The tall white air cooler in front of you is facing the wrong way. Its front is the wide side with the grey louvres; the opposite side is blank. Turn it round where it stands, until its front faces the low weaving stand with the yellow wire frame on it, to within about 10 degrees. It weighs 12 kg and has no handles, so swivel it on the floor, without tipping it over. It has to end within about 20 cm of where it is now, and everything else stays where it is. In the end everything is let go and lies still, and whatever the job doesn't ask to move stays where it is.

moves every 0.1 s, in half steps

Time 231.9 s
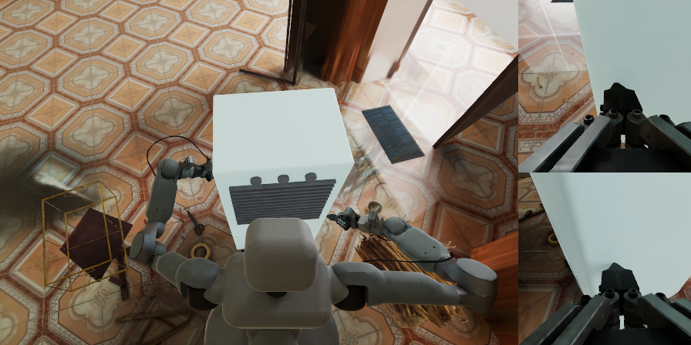C561 R571815362419546537541499591000e652719271 L462815419581555522526500404000e397775313

R446498425497502501500 L547498558501508498500
R443498428497502501500 L548498554499508497500e536478571
R437496432496502501500 L554498551499508497500e537472569
R437496434496504501500e494464504 L554500550500508500500
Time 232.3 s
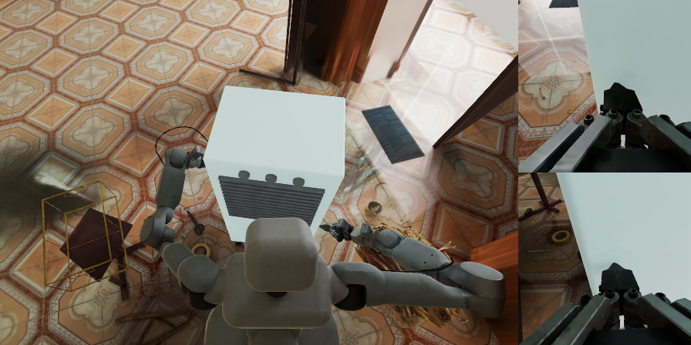C561 R562816350422548539545499589000e650712268 L470814431582554519522500403000e405771327

R433494439e495470509 L560500545500508500500
R432494441497502503500 L561500542498508499500
R435494451497504503500 L560500535498508499500
R439494457497504501500 L556500527498508499500
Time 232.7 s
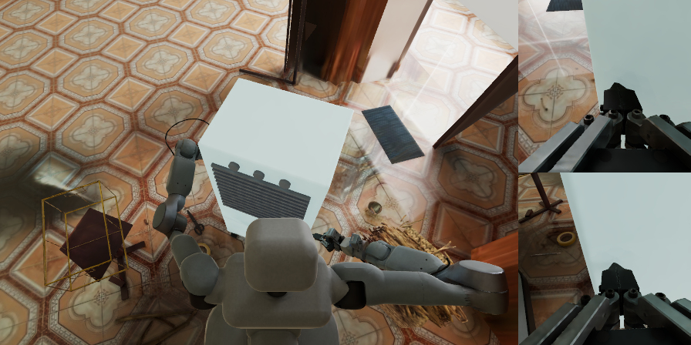C561 R552816340424550542548500588000e650708269 L480814440582554516519500402000e415768338

R450494467497504501500 L548500520498506499500e533476538
R457494472 L544502514e525476530
R469494480 L531502509
R478494484499502502500 L521502506500504500500
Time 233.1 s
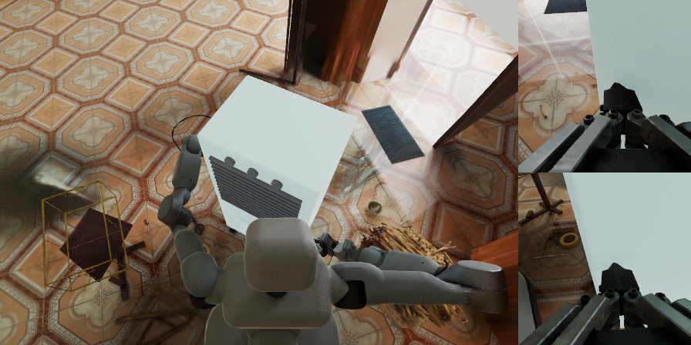C561 R546816336425550543550500587000e650708270 L486814444583554515517500402000e419765343

R510496497497506501500 L491502495
R536496507497508501500 L464502487500498500500
R558502528501506498500 L446502474
R563506538 L444504460500496500500
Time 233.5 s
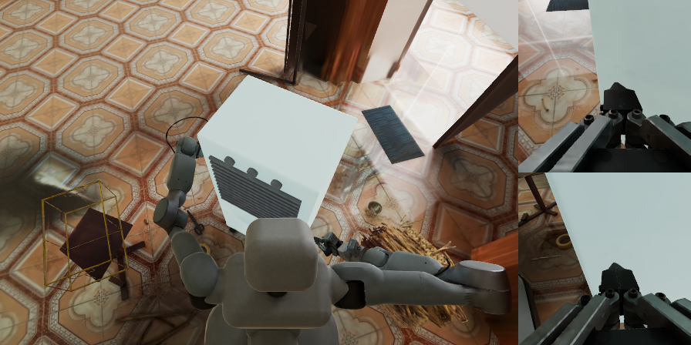C561 R552815338426550545553502585000e649704269 L478814441582554516519500402000e414765339

R565504549501504498500 L453502455500496500500e434502448
R545504535 L475500470e455494466
R542502537 L475506463
R546500544 L471504456500500500500
